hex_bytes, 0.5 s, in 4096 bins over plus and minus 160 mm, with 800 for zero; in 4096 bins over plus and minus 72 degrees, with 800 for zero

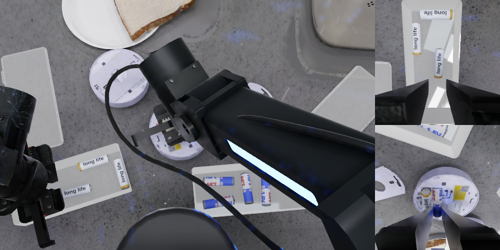R -6 667 225, -12 95 30, -92 1 -39, 13. L -196 657 113, 11 99 4, 32 1 -95, 22. Camera 719, 0 95 30, 100 0 0

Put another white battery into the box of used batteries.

7F58057F97FE7FF804A948047FC7EB7FC7FE800C01
